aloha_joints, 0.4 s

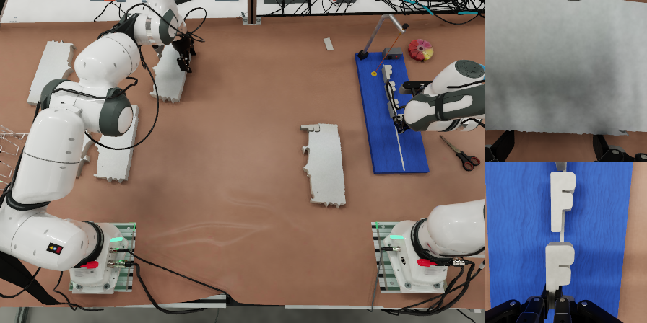R joints -5 2 2 -157 -1 159 -4, 391 -543 65, 0 0 -100, 2 -100 0, 10. L joints -19 67 3 -52 -15 119 -94, 742 254 13, -3 -14 -99, 99 -14 -1, 88. Camera -64 18 1047, 33 2 -94, -1 -100 -2
[-0.327, 1.175, 0.061, -0.913, -0.262, 2.081, -1.632, 1.00, -0.087, 0.033, 0.040, -2.743, -0.012, 2.777, -0.068, 0.11]

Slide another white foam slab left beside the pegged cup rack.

[-0.338, 1.189, 0.077, -0.897, -0.263, 2.087, -1.643, 1.00, -0.087, 0.033, 0.040, -2.743, -0.012, 2.777, -0.068, 0.01]
